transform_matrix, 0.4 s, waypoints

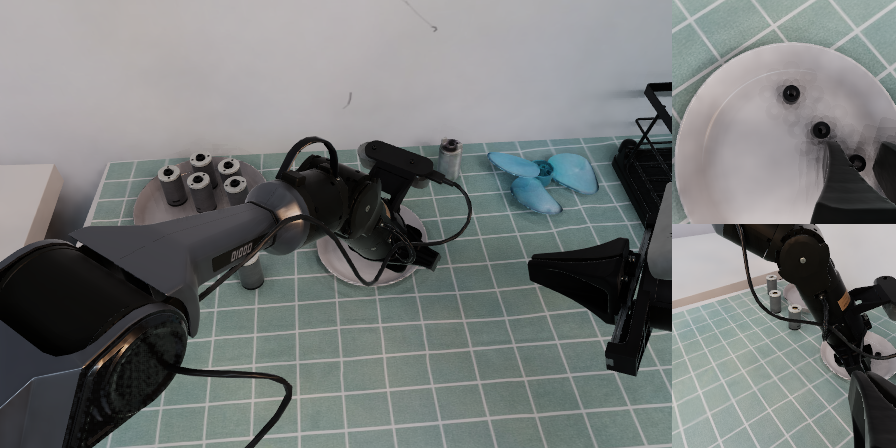R 298 -122 194, 49 81 -32, 85 -53 -1, 0. L 463 -16 28, 41 -29 -86, -58 -82 0, 22. Camera 18 36 566, 67 3 -74, -1 -100 -5
right matrix: 0.177 0.851 0.495 0.298 0.270 -0.526 0.807 -0.122 0.947 -0.010 -0.322 0.194; gripper: 0.000
left matrix: 0.704 -0.577 0.415 0.463 -0.498 -0.817 -0.291 -0.016 0.507 -0.002 -0.862 0.028; gripper: 0.022

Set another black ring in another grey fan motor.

right matrix: 0.176 0.851 0.495 0.298 0.269 -0.526 0.807 -0.122 0.947 -0.009 -0.321 0.194
left matrix: 0.708 -0.576 0.408 0.460 -0.497 -0.818 -0.292 -0.015 0.502 0.004 -0.865 0.019
